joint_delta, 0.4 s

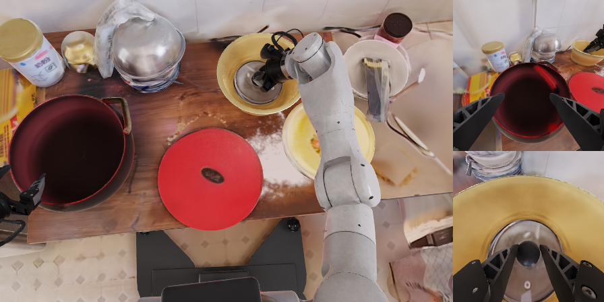R joints -31 -69 58 -41 -12 33 66, 629 -178 75, 33 45 -83, 79 -61 -1, 40. L joints 131 -43 -153 -122 -37 53 -48, 349 413 239, 75 -28 -60, -35 -94 0, 82. Camera 113 -24 1032, 29 -3 -96, -10 -99 0

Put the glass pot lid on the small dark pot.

R511514497464498531522460
